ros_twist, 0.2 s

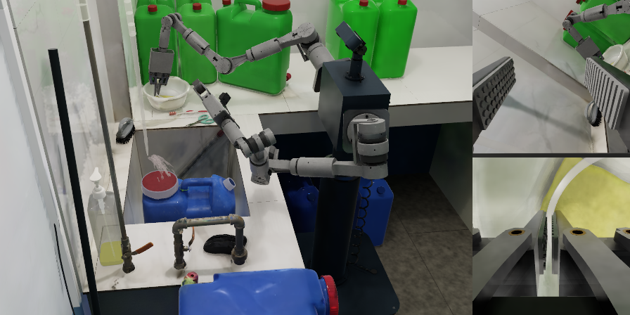R 672 -484 66, 22 0 -98, -96 -17 -21, 3. L 488 124 373, 31 -95 9, -51 -25 -82, 58. Camera 533 1560 1096, -9 -82 -56, -99 11 0

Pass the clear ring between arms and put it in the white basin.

right_twist: {linear: {x: -0.011, y: 0.003, z: -0.018}, angular: {x: 0.00, y: -0.02, z: 0.01}}
right_gripper: {position: 0.000}
left_twist: {linear: {x: 0.000, y: 0.000, z: 0.000}, angular: {x: 0.00, y: 0.00, z: 0.00}}
left_gripper: {position: 0.060}
